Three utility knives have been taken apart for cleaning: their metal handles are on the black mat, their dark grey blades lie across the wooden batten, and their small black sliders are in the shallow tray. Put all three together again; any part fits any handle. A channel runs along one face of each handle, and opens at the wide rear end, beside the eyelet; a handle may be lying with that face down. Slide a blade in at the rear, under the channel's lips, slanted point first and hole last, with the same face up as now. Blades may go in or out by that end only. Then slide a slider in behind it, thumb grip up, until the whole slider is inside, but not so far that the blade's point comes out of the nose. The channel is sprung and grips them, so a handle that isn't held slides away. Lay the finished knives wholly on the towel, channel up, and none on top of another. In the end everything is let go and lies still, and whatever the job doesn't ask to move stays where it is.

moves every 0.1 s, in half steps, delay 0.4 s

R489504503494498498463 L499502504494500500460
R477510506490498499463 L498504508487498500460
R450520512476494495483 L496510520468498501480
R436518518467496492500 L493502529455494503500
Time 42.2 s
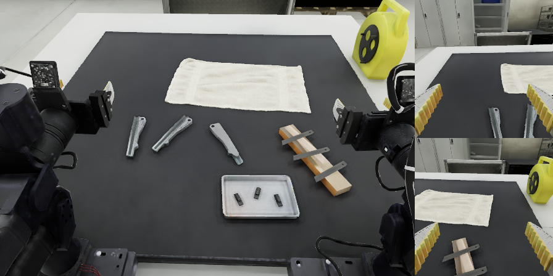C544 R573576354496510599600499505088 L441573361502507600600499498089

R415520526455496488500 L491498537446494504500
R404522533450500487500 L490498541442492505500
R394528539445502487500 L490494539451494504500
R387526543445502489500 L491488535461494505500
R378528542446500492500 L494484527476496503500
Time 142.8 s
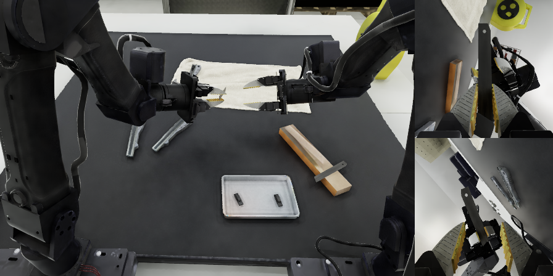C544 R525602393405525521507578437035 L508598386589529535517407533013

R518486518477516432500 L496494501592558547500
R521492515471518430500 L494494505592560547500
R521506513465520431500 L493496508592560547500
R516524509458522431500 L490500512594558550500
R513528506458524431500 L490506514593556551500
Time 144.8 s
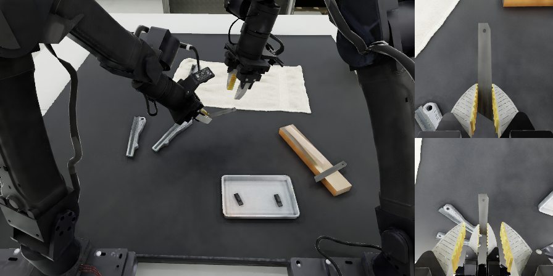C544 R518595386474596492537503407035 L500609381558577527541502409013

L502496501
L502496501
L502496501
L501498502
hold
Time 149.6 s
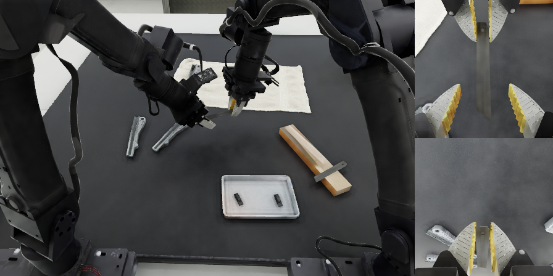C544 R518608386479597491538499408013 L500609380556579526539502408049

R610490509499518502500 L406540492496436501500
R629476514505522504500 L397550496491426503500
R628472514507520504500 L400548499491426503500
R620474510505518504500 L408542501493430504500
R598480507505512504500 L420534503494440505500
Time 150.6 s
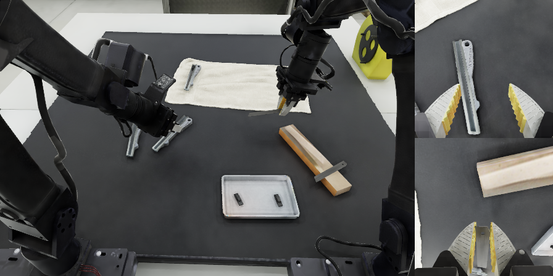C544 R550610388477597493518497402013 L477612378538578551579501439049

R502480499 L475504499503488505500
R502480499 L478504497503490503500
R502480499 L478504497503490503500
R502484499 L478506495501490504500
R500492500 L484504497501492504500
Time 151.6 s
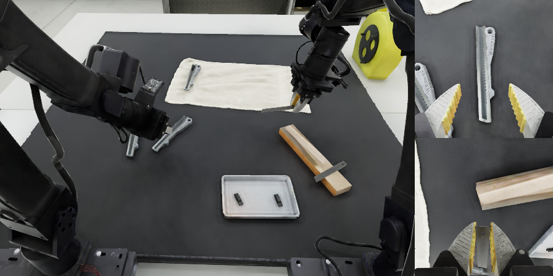C544 R557608388476597496517500401012 L470614378528578556588502452049

hold
L505512504
L510524509498498499500
L514548510496496501500
L519566508494494500500
L518562503493496502500
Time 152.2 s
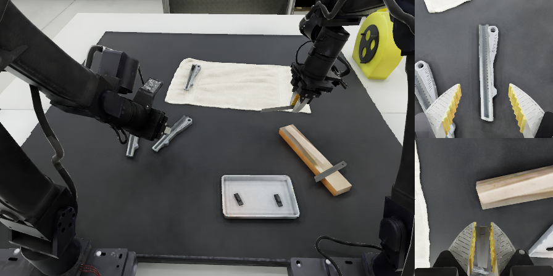C544 R556607388476597496517500401012 L470613379527578557588503453049

L516556496491498501500
L513542498493500502500
L513536498493502502500
L511526497493502502500
L511516497
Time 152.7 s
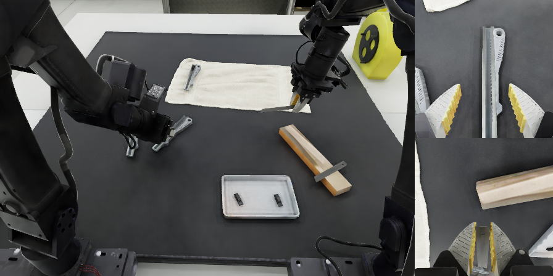C544 R556607388476597496517500401012 L471620383526576559590503457049

L513508500
L515506500
L515506500
L514506502
L510504503
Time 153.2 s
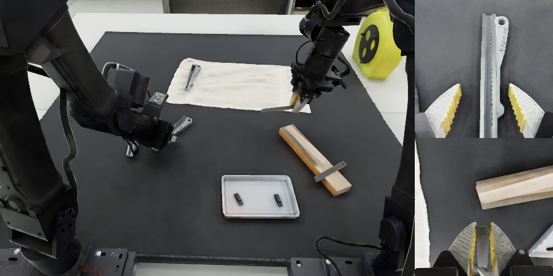C544 R556607388476597496517500401012 L471625383525578557591502458049

L507500504
L504500501
hold
hold
hold
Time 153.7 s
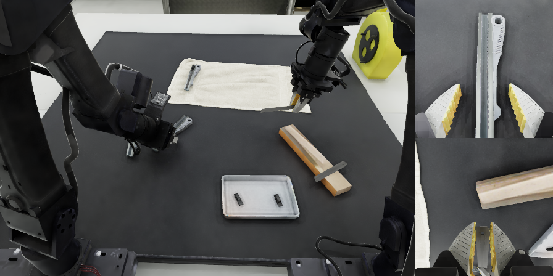C544 R556607388476597496517500401012 L472626383525579557590502457049

R498500499 L500502500500502500460
L500502500500502500460
R496500499 L500504500500500500471
R494500498 L498502499500500500479
R490502497 L498502499500500500479
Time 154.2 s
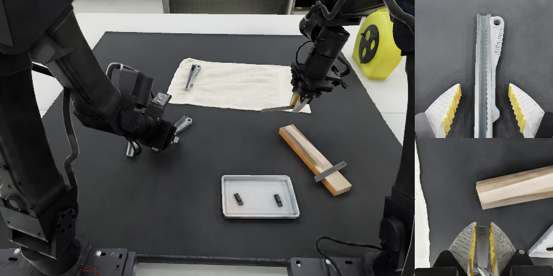C544 R556607388476597496517500401012 L473626383525578557590502457039

R489502496 L498502499500500500479
R485502495498502499500 L498498499
R482502497 L498494499
R478504495 L502470499500506500490
R475506494 L509446499500510500490
R475508494 L534436498504538499490
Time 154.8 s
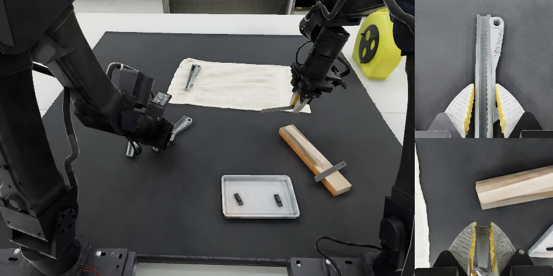C544 R557608388476597496517500401012 L473626383525578557590502457022

R475506494 L561432506510564495490
R474506496 L584432511513588491490
R474506496 L593434503514600490490
R476506495 L592442501512600487490
R477508493 L585452495510598486490
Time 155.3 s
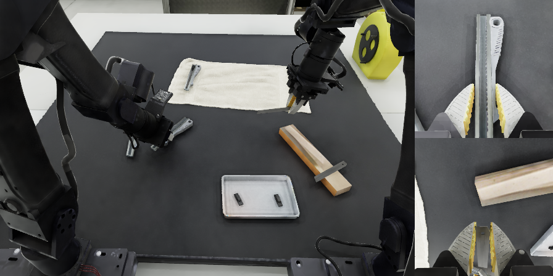C544 R554608388476597495516499401012 L474623381527583549586502450022

R479506494 L575456496512586487490
R480506496 L566456497515574486490
R482504497 L551460499513556485490
R482504497 L541468496511542485490
R485506495 L531474495509528486490
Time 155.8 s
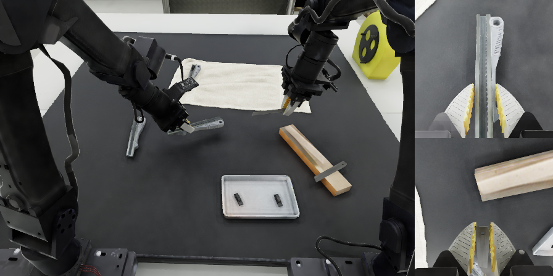C544 R551609387476597495516499401012 L489616382550583525547498412022

R485506495 L523478494506518487490
R487506496 L518480495504512489490
R487504496 L516480495503508490490
R489504496 L516482495501508490490
R489504496 L514482496501506490490
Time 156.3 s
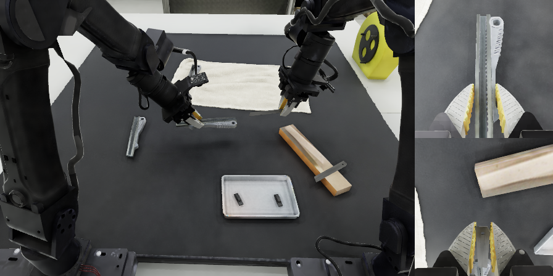C544 R549610387476597496516499401012 L495613382557581514523501403022

R489504496 L513482498500506492490
R489504496 L509488499502504494490
R490502497 L504490499
R496502499 L502496499
hold
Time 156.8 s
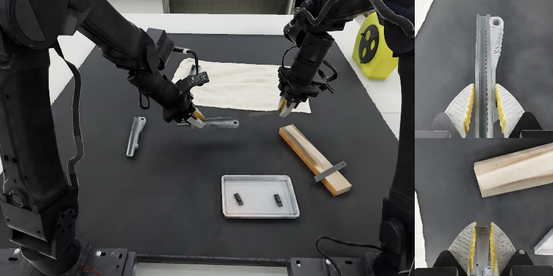C544 R549610387476597496515499401012 L496612382559580513519501402022

hold
hold
hold
hold
hold
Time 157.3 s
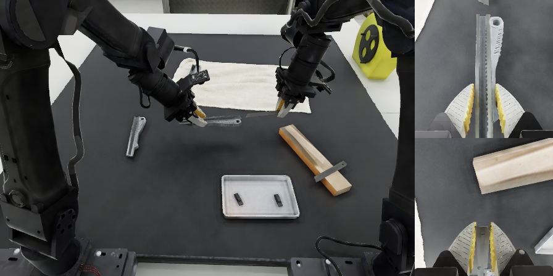C544 R548610387476597495515499401012 L497611381561578512517501402022

hold
R498502501
R498502501
R495504503
R495504503
R497504503
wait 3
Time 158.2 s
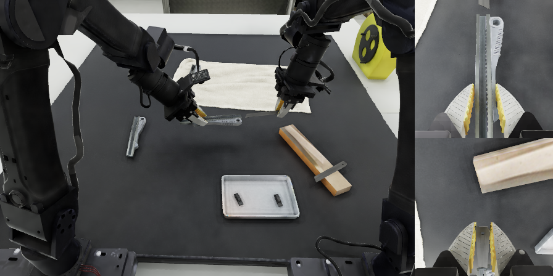C544 R547610387476597495516499401012 L498610382562578512517502402022

hold
R501498504
R501498504
R501496504
R501496504
R501496504
R499496504
R499498504
R499498502
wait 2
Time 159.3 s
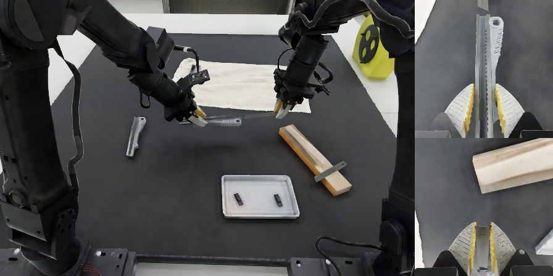C544 R547611387476597495516499401012 L497610381562578512517502402022

hold
R496500499
R490500497
R484500497
R480500496
R482500497
R484500497
R484500497
R484500497
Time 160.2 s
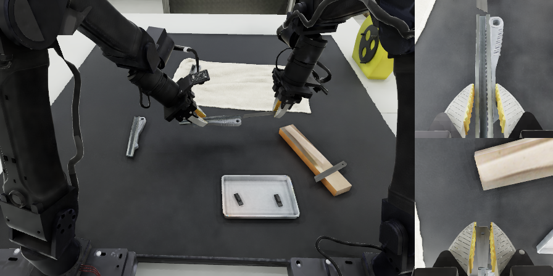C544 R546611387476597495516499401012 L497611381561578512518502402022

R482500497
R482500497
R484500497
R484500497
R484500497499502502500
